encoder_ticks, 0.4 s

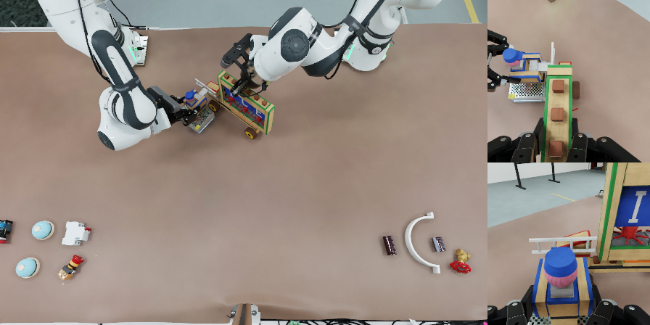R joints 31 22 -8 -129 58 102 -155, 282 -179 107, -66 57 -48, 65 76 1, 64. L joints -16 11 -39 -120 -29 133 96, 290 -3 226, -31 -39 -87, -77 64 -1, 32. Camera 861 37 1038, -35 -2 -94, -1 100 -2
2401,2297,1960,575,2703,3212,280,64,1869,2171,1604,678,1714,3557,3143,32

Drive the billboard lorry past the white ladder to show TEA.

2404,2288,1957,564,2703,3227,283,24,1863,2176,1605,679,1720,3566,3123,0
